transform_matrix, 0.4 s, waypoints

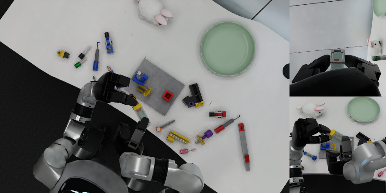R 253 -15 282, 99 12 0, -1 10 -99, 23, tips -10 59 134, -11 91 131, -47 33 64. L 282 35 283, 17 -98 -9, 0 -9 100, 28, tips 6 63 125, 8 99 131, 44 39 55. Camera 242 -26 1392, 6 4 -100, 50 -87 0
right matrix: 0.117 -0.014 0.993 0.253 -0.988 0.102 0.117 -0.015 -0.103 -0.995 -0.002 0.282; gripper: 0.023; thumb: -0.010 0.059 0.134; index: -0.011 0.091 0.131; middle: -0.047 0.033 0.064
left matrix: 0.986 -0.005 0.169 0.282 0.168 -0.093 -0.981 0.035 0.020 0.996 -0.091 0.283; gripper: 0.028; thumb: 0.006 0.063 0.125; index: 0.008 0.099 0.131; middle: 0.044 0.039 0.055

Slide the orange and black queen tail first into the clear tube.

right matrix: 0.124 -0.022 0.992 0.252 -0.988 0.094 0.125 -0.016 -0.097 -0.995 -0.010 0.281; gripper: 0.000; index: -0.011 0.091 0.132
left matrix: 0.986 -0.005 0.169 0.283 0.168 -0.087 -0.982 0.036 0.020 0.996 -0.085 0.284; gripper: 0.037; thumb: 0.006 0.062 0.125
